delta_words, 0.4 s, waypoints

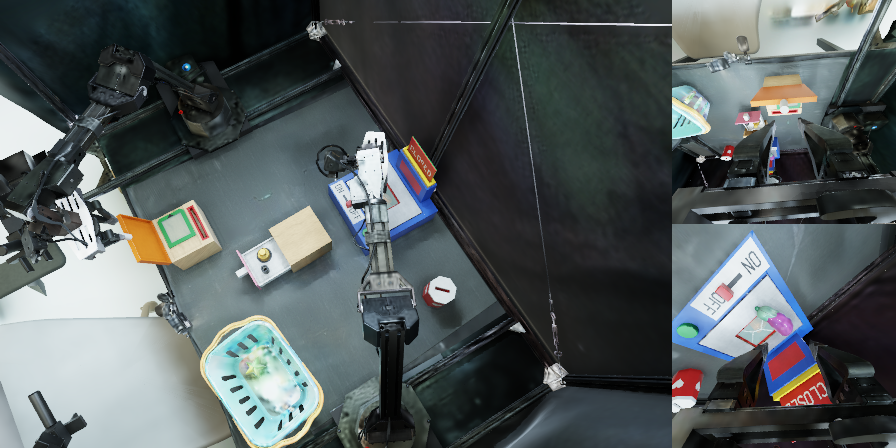R 112 1039 464, 17 94 30, 8 -32 94, 60. L -466 940 281, 21 97 12, -48 0 88, 34. Camera 1193, 0 95 30, 100 0 0

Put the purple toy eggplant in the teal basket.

R right 2 down 5 away 3 cw 1 open 1 L away 1 tipaway 0 open 1
